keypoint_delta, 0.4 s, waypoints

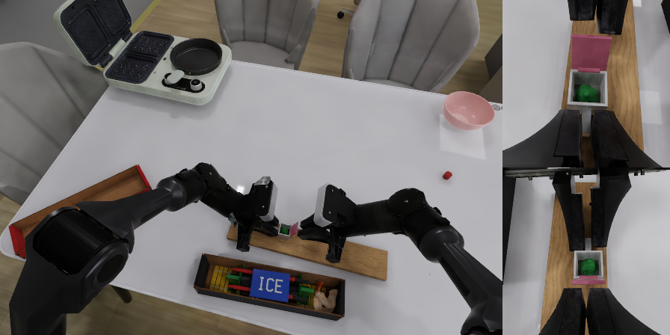R 117 630 255, -69 70 16, 23 0 97, 0. L 46 659 276, 69 71 -16, -24 2 -97, 5. Camera 695, 0 83 55, 100 0 0

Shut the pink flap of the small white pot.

R471503509501500502501500502 L500500500501500505498500495
